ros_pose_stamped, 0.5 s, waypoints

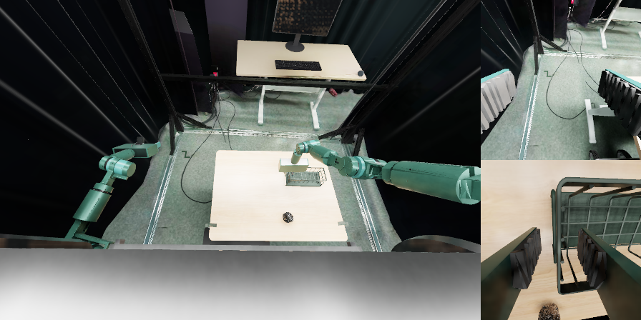R 482 -322 88, 0 -11 -99, -2 -99 11, 36. L 545 464 295, 73 -1 -68, 1 -100 2, 80. Base. Camera 60 1 1023, 48 -2 -88, 1 -100 2
right_pose: {position: {x: 0.4820, y: -0.3218, z: 0.0884}, orientation: {x: 0.998, y: -0.010, z: 0.001, w: 0.054}}
right_gripper: {position: 0.0359}
left_pose: {position: {x: 0.5447, y: 0.4639, z: 0.2953}, orientation: {x: 0.916, y: 0.010, z: 0.400, w: 0.009}}
left_gripper: {position: 0.0800}
base: {forward: 0.0000, left: 0.0000, turn_left: 0.000}

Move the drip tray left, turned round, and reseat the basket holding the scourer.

right_pose: {position: {x: 0.4821, y: -0.3223, z: 0.0882}, orientation: {x: 0.998, y: -0.004, z: 0.000, w: 0.055}}
right_gripper: {position: 0.0000}
left_pose: {position: {x: 0.5447, y: 0.4639, z: 0.2955}, orientation: {x: 0.916, y: 0.010, z: 0.400, w: 0.009}}
